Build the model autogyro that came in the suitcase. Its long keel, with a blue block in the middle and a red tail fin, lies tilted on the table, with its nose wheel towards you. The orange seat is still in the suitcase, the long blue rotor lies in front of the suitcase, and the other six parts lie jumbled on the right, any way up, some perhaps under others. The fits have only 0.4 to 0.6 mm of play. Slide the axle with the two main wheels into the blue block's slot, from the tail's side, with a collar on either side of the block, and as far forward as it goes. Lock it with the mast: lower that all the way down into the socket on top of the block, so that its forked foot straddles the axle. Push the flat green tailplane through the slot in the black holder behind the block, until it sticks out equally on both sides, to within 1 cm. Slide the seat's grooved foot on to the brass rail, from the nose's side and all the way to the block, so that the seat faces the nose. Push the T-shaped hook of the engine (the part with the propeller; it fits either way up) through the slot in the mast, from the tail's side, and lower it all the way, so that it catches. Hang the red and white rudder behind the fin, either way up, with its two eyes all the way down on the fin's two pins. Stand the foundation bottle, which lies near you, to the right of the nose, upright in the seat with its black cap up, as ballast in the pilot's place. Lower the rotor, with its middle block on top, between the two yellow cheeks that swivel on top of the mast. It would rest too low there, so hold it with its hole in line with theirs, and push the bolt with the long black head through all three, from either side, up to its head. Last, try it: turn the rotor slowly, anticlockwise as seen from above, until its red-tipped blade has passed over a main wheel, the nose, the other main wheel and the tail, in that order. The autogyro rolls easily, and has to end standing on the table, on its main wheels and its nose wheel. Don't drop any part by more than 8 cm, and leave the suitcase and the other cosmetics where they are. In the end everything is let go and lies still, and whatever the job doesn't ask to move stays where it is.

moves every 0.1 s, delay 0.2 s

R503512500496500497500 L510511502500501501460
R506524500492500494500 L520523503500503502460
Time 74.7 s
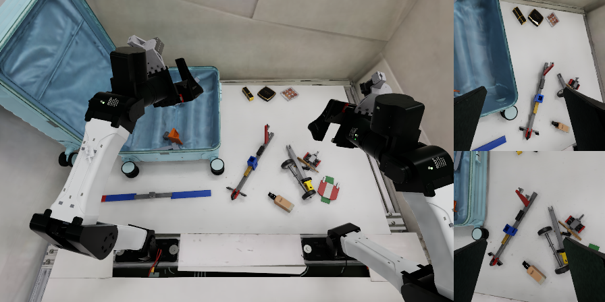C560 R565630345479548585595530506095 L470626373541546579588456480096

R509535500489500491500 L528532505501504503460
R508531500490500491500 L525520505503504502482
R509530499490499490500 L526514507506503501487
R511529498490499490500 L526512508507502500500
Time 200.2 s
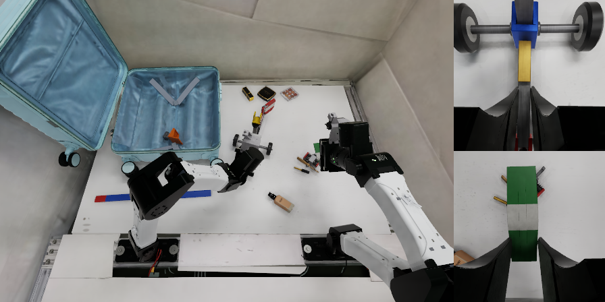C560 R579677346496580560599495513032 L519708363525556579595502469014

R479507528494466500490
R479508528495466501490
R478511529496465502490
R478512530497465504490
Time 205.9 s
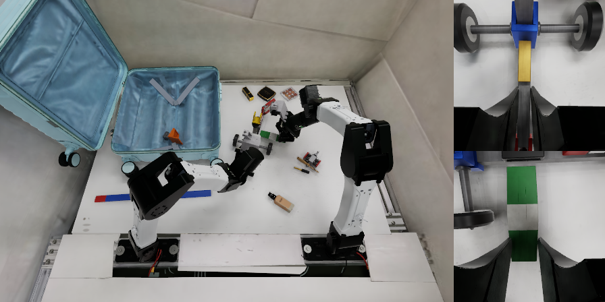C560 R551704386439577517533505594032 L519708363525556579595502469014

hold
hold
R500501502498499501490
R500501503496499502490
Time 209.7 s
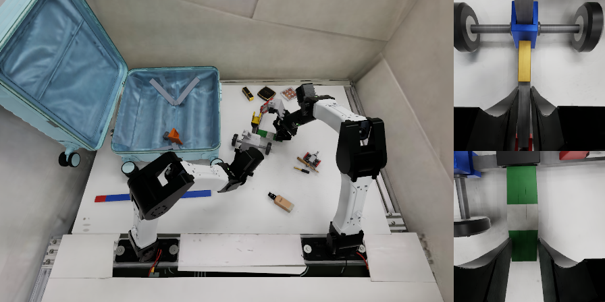C560 R548705388437577514532510594032 L518708363524555580595503470014

R498496501
R497497501
R497496502
R496495503 L502500500
R496495503 L502500499
R495495503 L502500499
R496495503 L503500499
R496495503 L503500499
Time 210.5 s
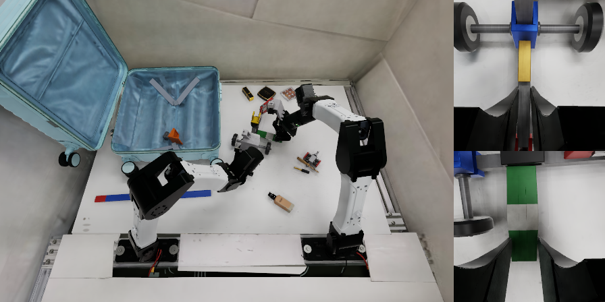C560 R548706387437577513532510594032 L518708363523556580595503470014

R497495504 L503500499
R497495504 L503500499
R497495504 L503500499
R497495504 L502500499
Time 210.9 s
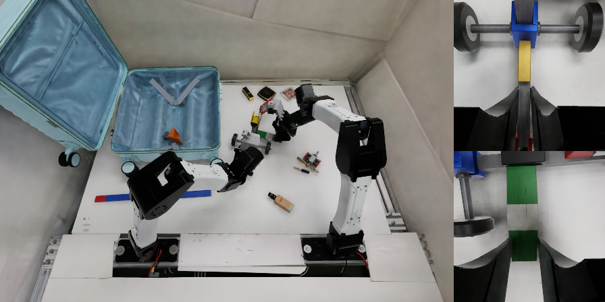C560 R547706387437577513532511594032 L518708363523556580595503470014

R497495504 L503500499
R498496504 L502500499
R498496504 L503499499
R498496503 L503499499
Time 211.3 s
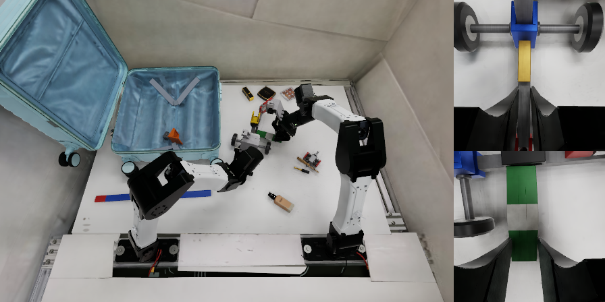C560 R547705387438577513533511594032 L517708363523556580595503470014

R498496504 L503500499
R498496503 L502500499
R498496504 L502499499
R498496504 L502499499
R498496504 L502499499
R498496504 L502500499
R498496503 L502500499
R498496503 L502500499
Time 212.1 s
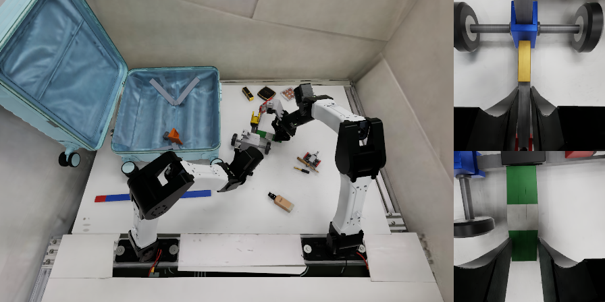C560 R547705387438578513533510594032 L517708363523556580595503470014

R501496504 L502500499
R505495505 L502500499
R504494505 L502500499
R504494505 L502500499
R503497503
R503499501
R505502500
R506505500
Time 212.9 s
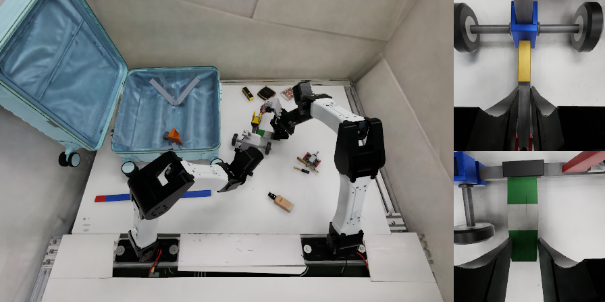C560 R545704388438577514531508595032 L518708363524555580595503469014

R507503500
R507502501497502500490
R507502500497502500490
R507502500497502500490
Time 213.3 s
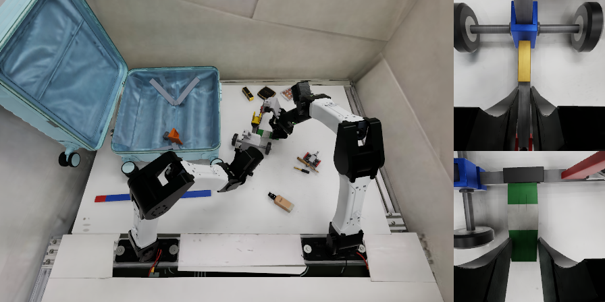C560 R544704389437577515530507595032 L518708363524555580595503469014

R508504499497502500490
R508505499497502500490
R508505499496502499490
R509505499496502499490
R509505499496502500490
R509505499497503500490
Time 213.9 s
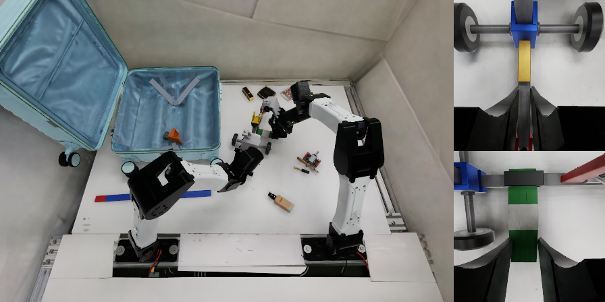C560 R544703389437576515530506595032 L518708363524555580595503469014

R508505498497503500490
R508505498497502500490
R508505498497502500490
R508505499497502500490
R506505499 L498499501
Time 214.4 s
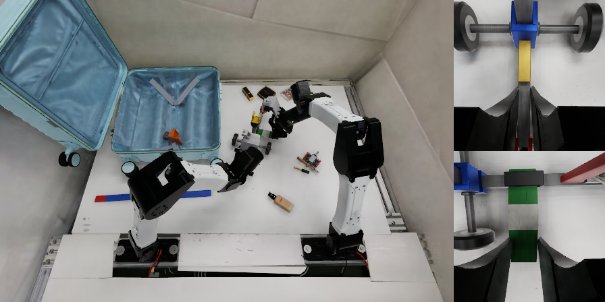C560 R544703389437576514530508595032 L518708363525555580595501470014

R505504499 L498500501
R504504499 L498500501
R503503499 L498500501
R503503499 L498500501
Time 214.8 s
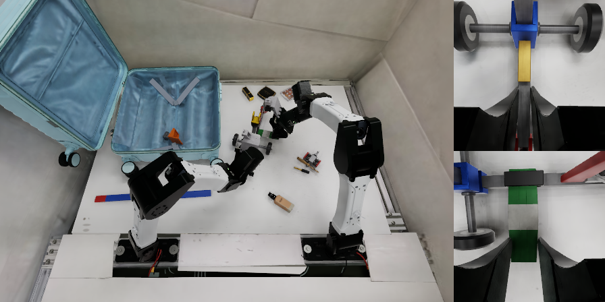C560 R544703389436576513530509595032 L519708363525555580595501469014

R502503500 L498500501
R503503500 L498500501
R502503500 L498500501
R502503500 L498500501
R502502500 L498500500
R502502500 L498500501
R503502500
R502502500
R502502500
R502502500
R499503502501501502490
R497504504501500506490
R490505504501500506490
R483505505501499507490
R482504505502499506490
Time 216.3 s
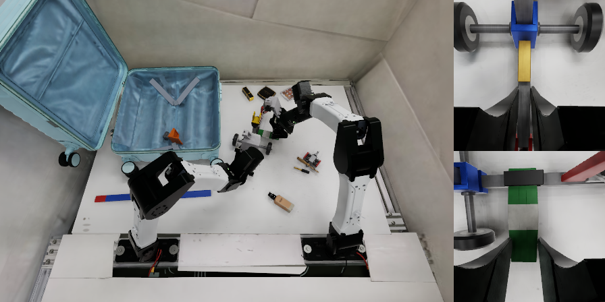C560 R544704389435575513531511594032 L518708363525555580595502469014

R481502508503499505490
R478501510504498505490
R475500511504498505490
R474500511505498505490
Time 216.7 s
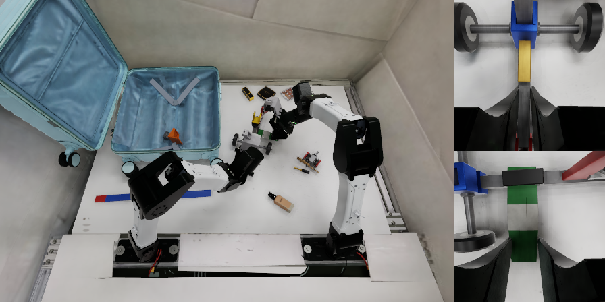C560 R544705389435575512533513594032 L518708363525555580595502469014

R472499512505497504490
R470497513506497505490
R468497513506496505490
R470495512507496505490
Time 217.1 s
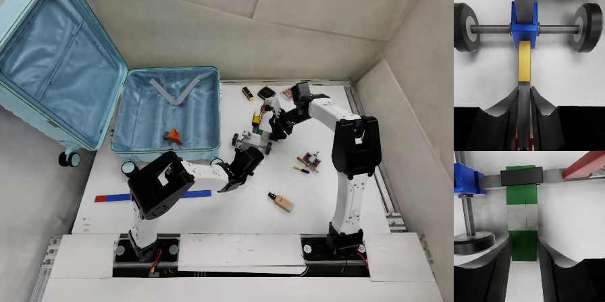C560 R543706389435575512534515593032 L518708363524555580595503470014

R474495505504495505500
R480497503504495504500
R500500500500500500500
R500500500
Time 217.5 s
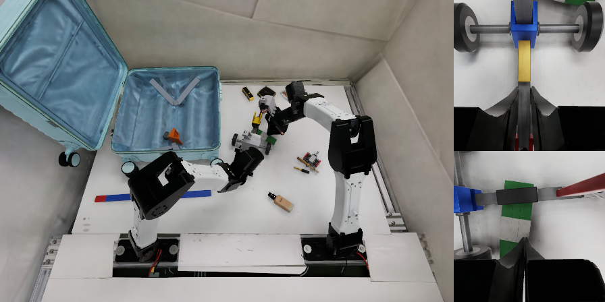C560 R539706392435575514534513593000 L518708363524555580595504469014

hold
hold
hold
hold
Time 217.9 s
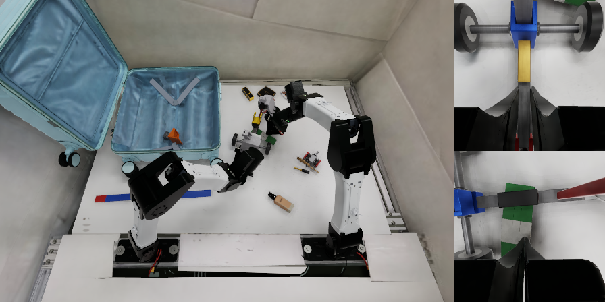C560 R538706391435575513535514592000 L518708363524555580595504469014

hold
R510494497498502494538
R520488493494505488538
R529486487491508482532
R533483485491509479500
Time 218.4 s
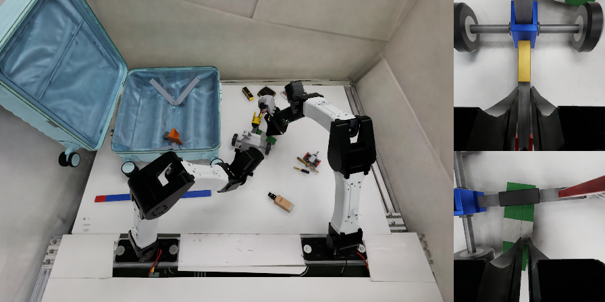C560 R540705390437577512537516592036 L518708363524555580595503470014

R536487480491510477500
R538488478490510476500
R539488478491510476500
R539485479493509476500
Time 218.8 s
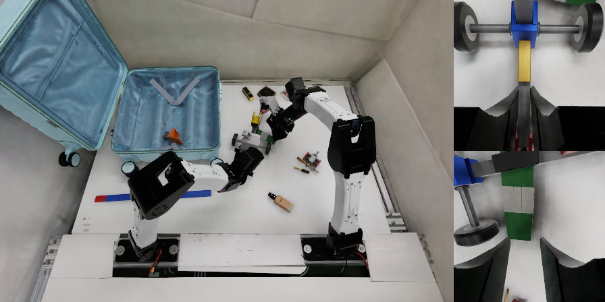C560 R549705385456589505547519586038 L518708363524555580595503470014

R540485479494508475500
R541484478494507475500
R539480480496506475500
R535477483497505478500
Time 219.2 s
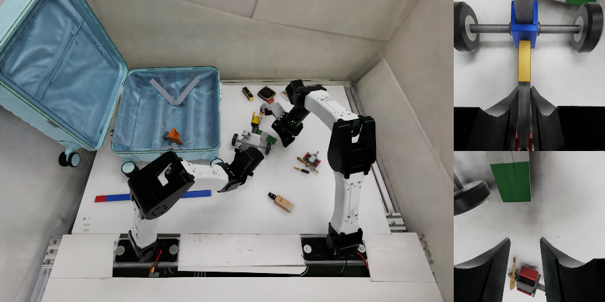C560 R560705378477597497557516580038 L518708363524555580595503470014

R530476486499504481500
R521477493501503487500
R517477495502502489500
R514477497503501490500
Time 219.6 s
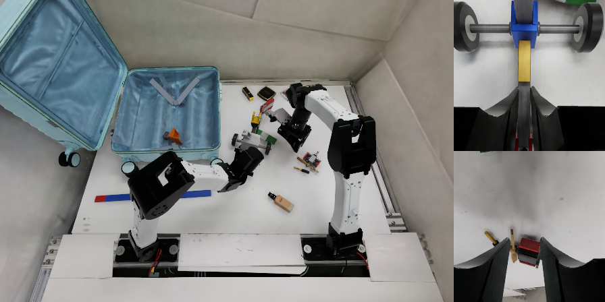C560 R568704372496599490563511577038 L518708363524555580595502470014

R514477497504501491500
R512478497504501492500
R511479497504501493500
R510478497503501493500
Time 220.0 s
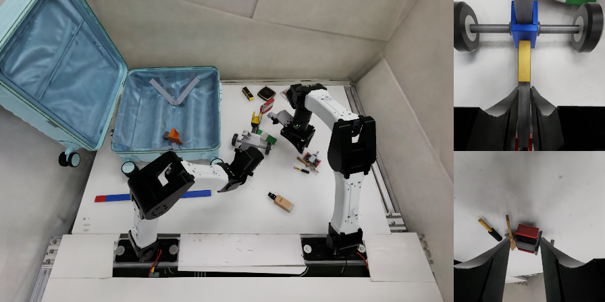C560 R572703370504599487564507576038 L518708363524555580595502470014

R510478497503501493500
R509478497504500494500
R507480500505500495500
R504481501505500497500
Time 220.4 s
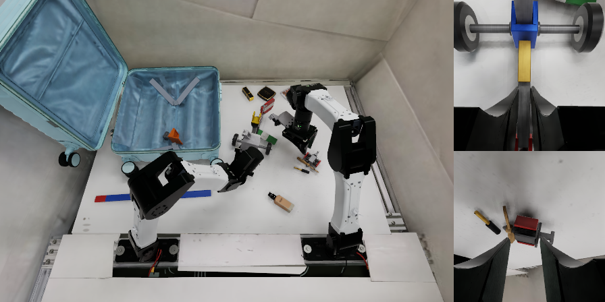C560 R574701369509598485566506575038 L518709363524556579595502469014

R503482502505500498500
R502482502505500499500
R501482502506500499500
R501482503506500499500
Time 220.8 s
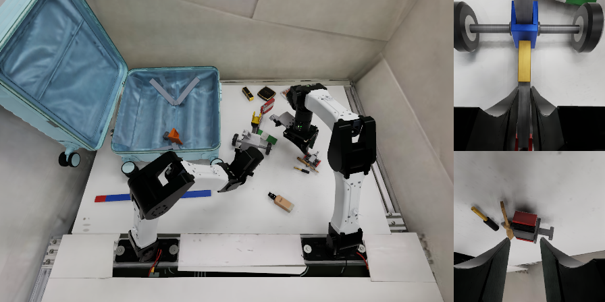C560 R575701368511598484566505575038 L518709363524556579595502469014

R501484503505500499500
R500489502504499499500
R500496501
hold
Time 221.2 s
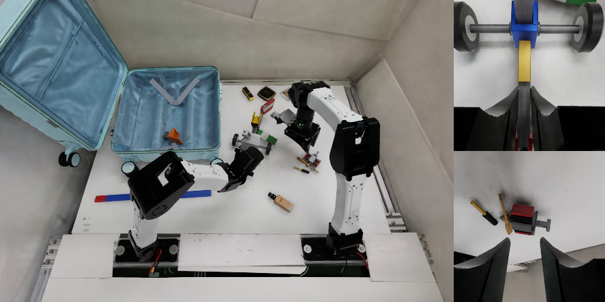C560 R576697369511599489566501575038 L518709363524556579595502469014

R499503500
R499503500
R499503500
R500503500
